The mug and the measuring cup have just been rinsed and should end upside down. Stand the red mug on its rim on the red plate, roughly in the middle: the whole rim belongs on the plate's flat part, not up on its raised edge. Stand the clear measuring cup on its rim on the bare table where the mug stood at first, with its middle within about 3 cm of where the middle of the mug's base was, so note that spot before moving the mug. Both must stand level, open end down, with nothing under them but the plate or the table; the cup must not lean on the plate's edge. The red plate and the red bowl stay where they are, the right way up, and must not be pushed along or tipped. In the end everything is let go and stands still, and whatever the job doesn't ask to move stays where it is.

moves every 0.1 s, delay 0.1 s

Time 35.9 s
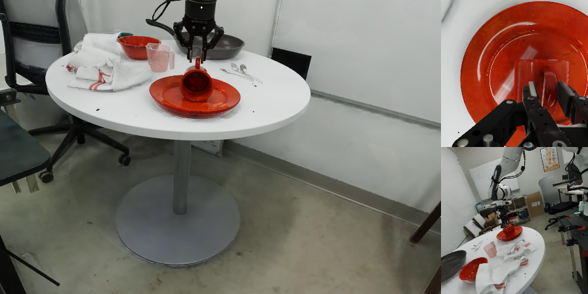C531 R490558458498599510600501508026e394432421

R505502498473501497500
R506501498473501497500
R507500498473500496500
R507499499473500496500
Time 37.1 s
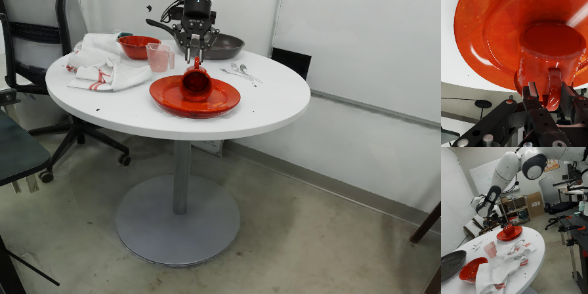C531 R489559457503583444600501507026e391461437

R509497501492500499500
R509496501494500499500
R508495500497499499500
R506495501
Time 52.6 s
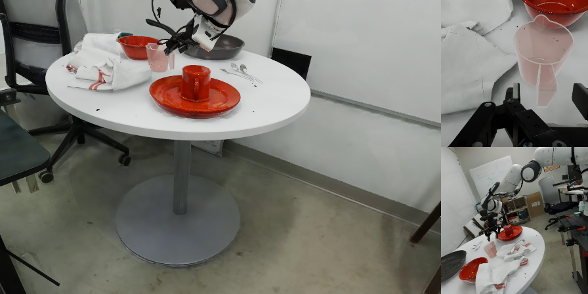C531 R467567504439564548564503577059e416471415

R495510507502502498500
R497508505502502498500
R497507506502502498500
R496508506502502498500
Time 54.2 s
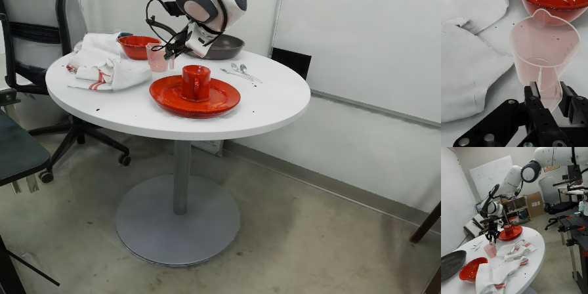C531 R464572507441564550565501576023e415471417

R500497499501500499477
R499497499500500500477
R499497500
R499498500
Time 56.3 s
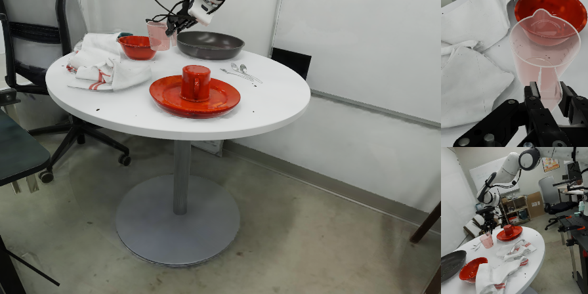C531 R466551505444569546564501577023e411453417

R490475451473494492490
R489481451472495491490
R490485451472495491490
R490489452472495491490
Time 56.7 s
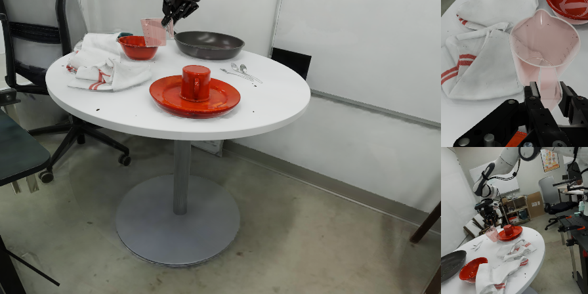C531 R464543492449584521559516579023e404441418

R490491452472495491490
R491495453472495490490
R491498454472495490490
R492501455473495490490
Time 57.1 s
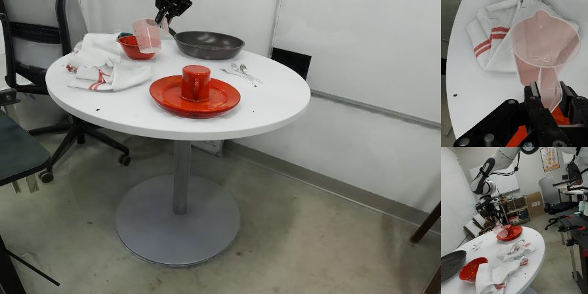C531 R461542479457590496556530577023e397435421

R492503455473495490490
R493504456473495489490
R493503456472495489490
R493503457473495489490
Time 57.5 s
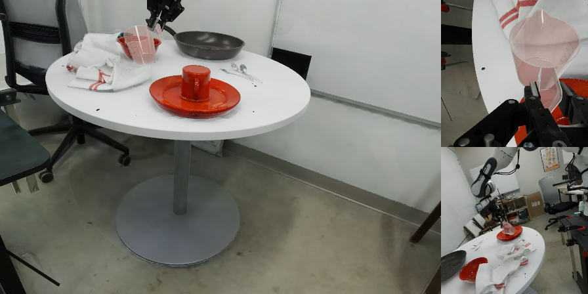C531 R458544467467590471555543572023e391433425

R493502458473495488490
R494504459473495488490
R495505460474495488490
R497511464476495489490
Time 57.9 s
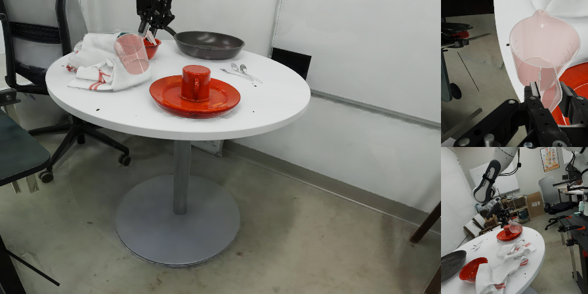C531 R455546457476584451555553564023e385433429

R499516466477495489490
R502521471480496490490
R505524476482496490490
R507525482485496491490
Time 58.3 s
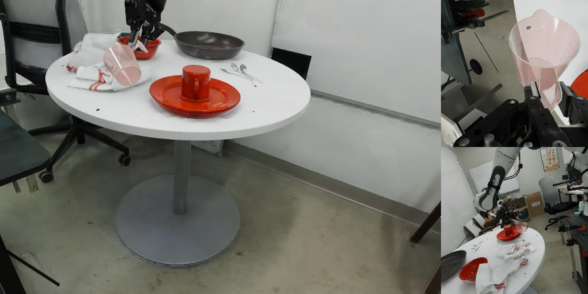C531 R451552446484573433556563554023e381436433

R510523487488496492490
R511516492491497493490
R512513497494497493490
R513511500496498494490
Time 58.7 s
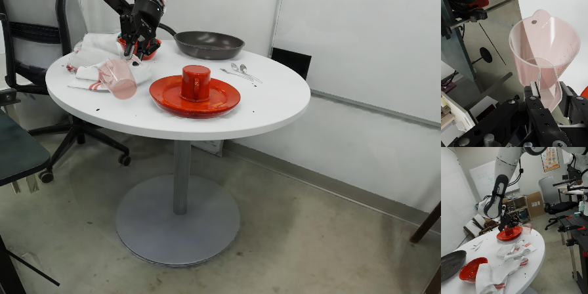C531 R450559442487567427557565550023e380441436

R513510502496498494490
R512509502497498495490
R512509504497498495490
R512510505497498495490
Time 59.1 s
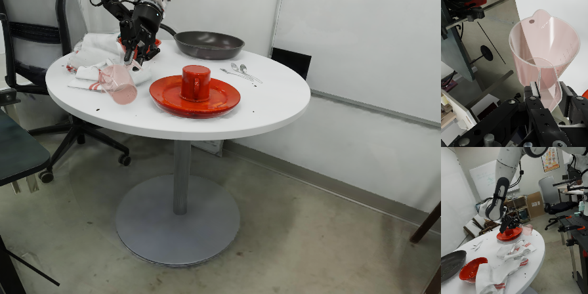C531 R450561441487566426558565549023e380443437

R512511506497498495490
R512510506498498496490
R511508507498498496490
R511506507498498496490
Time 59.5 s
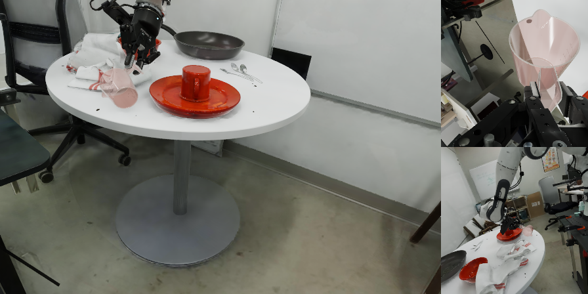C531 R451563440488566426558565549023e380444437

R510504508498498496490
R510503508498498496490
R510503508498498496490
R510503508498498496490
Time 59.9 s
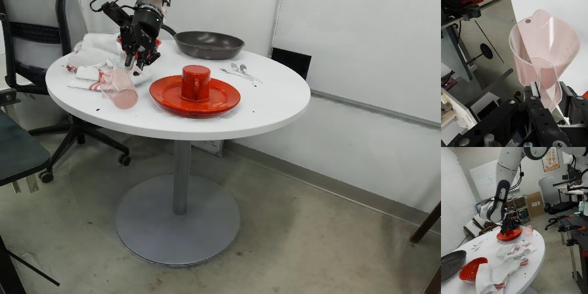C531 R451564440489566426558565549023e380445438

R509503506498498497490
R506502503
R503501501
hold
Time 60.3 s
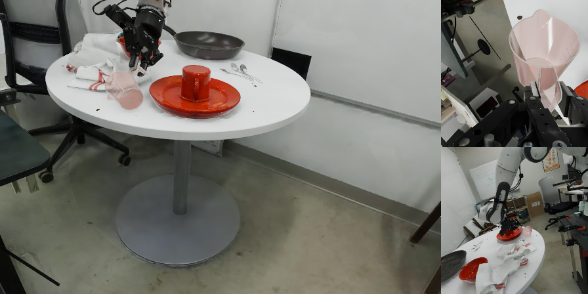C531 R453565442492565424559564549023e380447438

R500498499
R499497499
R498497499
R498497498
R498498498
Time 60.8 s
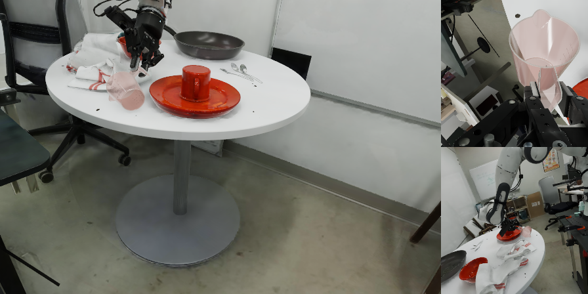C531 R454565442493565424559564549023e380448439

R499498499
hold
hold
hold
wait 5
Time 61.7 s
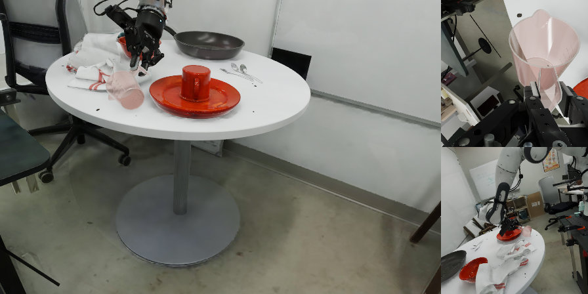C531 R454564442492565424559564549023e380448439

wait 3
R499502499
R499504499
R499504499500500500514
R500503499500500500510
